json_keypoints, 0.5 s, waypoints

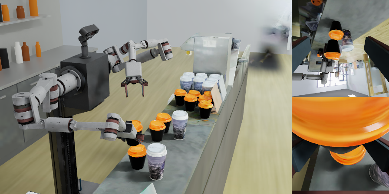R 472 -443 143, -7 74 -67, 99 10 0, 66. L 383 -180 252, 31 -64 -70, 90 43 1, 77. Camera 983 -1679 837, -32 88 -34, 94 34 0
{"right": {"points": [481.1, -531.6, 223.6, 429.7, -447.3, 143.1, 514.9, -438.6, 143.4]}, "left": {"points": [344.9, -103.6, 337.0, 426.1, -159.1, 253.0, 338.9, -200.7, 251.8]}}

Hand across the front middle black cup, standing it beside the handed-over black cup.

{"right": {"points": [451.1, -636.9, 176.9, 436.1, -539.6, 96.5, 516.1, -563.1, 96.5]}, "left": {"points": [342.2, -98.8, 341.7, 424.3, -152.8, 257.1, 336.0, -195.8, 256.0]}}
